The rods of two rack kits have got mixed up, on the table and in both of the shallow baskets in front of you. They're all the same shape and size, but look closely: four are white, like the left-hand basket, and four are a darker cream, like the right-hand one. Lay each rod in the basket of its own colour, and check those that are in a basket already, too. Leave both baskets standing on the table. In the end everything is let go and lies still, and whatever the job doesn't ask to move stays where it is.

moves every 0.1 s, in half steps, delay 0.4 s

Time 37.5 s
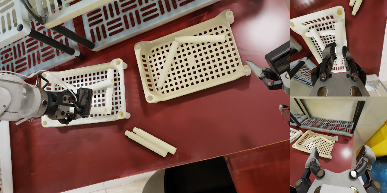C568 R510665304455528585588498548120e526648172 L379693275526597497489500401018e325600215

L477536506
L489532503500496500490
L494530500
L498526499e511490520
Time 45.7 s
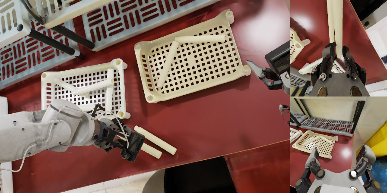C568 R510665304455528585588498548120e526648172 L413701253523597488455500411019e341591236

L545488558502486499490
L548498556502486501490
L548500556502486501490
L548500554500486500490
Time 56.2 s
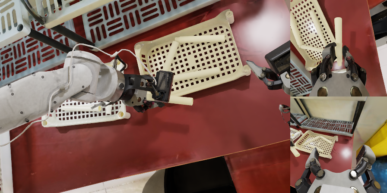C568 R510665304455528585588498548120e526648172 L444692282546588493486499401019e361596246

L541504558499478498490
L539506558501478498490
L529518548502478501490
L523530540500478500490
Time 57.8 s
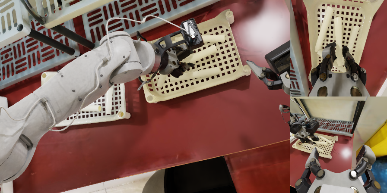C568 R510665304455528585588498548120e526648172 L459706307544589515535499406019e383612246

L500512500
L502510499
L502506501502500501514
L502506501502500501513
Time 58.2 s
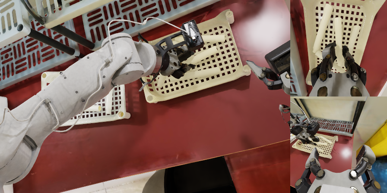C568 R510665304455528585588498548120e526648172 L459707307544589515535499406019e384614246

L500504500500500500510
hold
hold
hold
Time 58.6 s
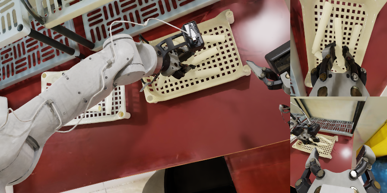C568 R510665304455528585588498548120e526648172 L459709307544589516535500406028e385615245

hold
L502490501
L502478501502500499500
L501448498
L500424492
L503410476501500498540
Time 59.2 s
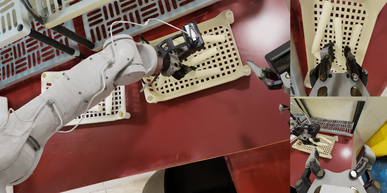C568 R510665304455528585588498548120e526648172 L459709307544589515535499406030e384614246

L502410459501500498540
L501416442501502498538e433478492
L501420434502502499520e439486488
L504428426501502498508
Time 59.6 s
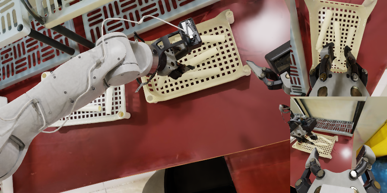C568 R510665304455528585588498548120e526648172 L459696304544588516536500407042e376609247

L503434421
L502434423
L501436421
L502436423e468492488
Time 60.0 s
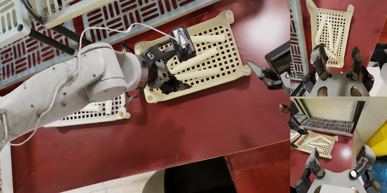C568 R510665304455528585588498548120e526648172 L459681291544588516535500407080e364604246

L500438425e472496488
L502448438
L502460452
L501478477
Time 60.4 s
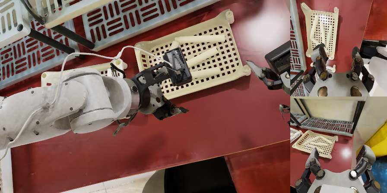C568 R510665304455528585588498548120e526648172 L458668275544589516535500406080e356600244

L500492494
hold
hold
hold
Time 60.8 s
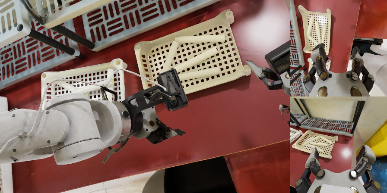C568 R510665304455528585588498548120e526648172 L459660266545588516534500406080e353599242

hold
hold
hold
hold
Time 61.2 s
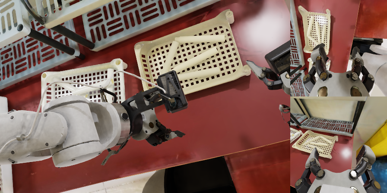C568 R510665304455528585588498548120e526648172 L459660266544588516535500406080e353598242

hold
hold
hold
hold
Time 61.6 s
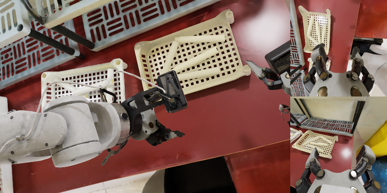C568 R510665304455528585588498548120e526648172 L459660266544588516535500406080e353598242

hold
hold
hold
hold
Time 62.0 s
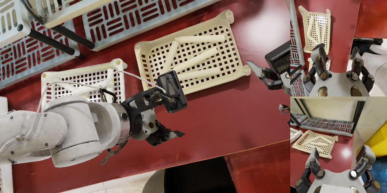C568 R510665304455528585588498548120e526648172 L459660266544588516535500406080e353598242

done
